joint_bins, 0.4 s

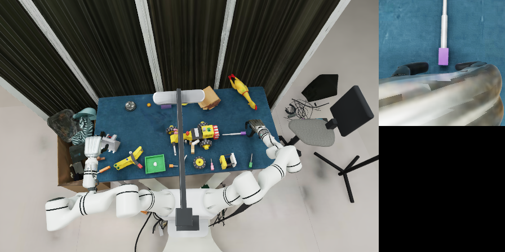R joints 28 -75 16 -58 -98 31 30, 449 -407 40, -2 46 -89, 100 2 -1, 44, tips -7 85 129, -20 123 150, -18 82 83, -33 77 73, -53 77 67. L joints 6 -61 -21 -97 95 75 2, 355 431 241, 58 -34 -74, 81 12 58, 41, tips -4 88 142, 13 124 161, 19 77 104, 39 77 99, 54 76 80. Camera -154 7 1356, 45 -3 -89, -6 -100 0

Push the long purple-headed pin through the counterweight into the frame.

128 125 129 129 131 128 123 107 128 128 128 128 128 128 128 128 128 128 128 128 128 128 128 128 128 128 128 128 128 128 125 128 128 128 128 128 128 128 128 128 128 128 128 128 128 128
